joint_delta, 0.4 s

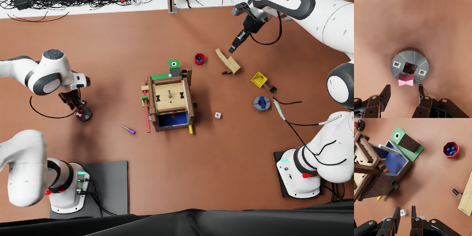R joints 63 9 -48 -115 40 107 -50, 478 -249 273, -27 47 -84, 66 -54 -51, 22. L joints -86 -28 83 -155 43 126 -12, 320 502 81, -23 12 -96, -48 -88 0, 48. Camera -165 28 1171, 35 -1 -94, -6 -100 -1

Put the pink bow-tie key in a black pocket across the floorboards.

R500500500500500500500499 L449516571490526547487499
